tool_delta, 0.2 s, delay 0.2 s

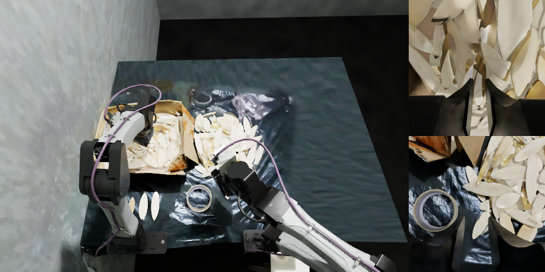R 45 779 241, -50 61 62, 78 0 63, 32. L -256 868 412, -43 89 14, 31 0 95, 16. Camera 918, -1 89 45, 100 1 0

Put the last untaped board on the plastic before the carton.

R500500500500500500501 L522470454497499511484
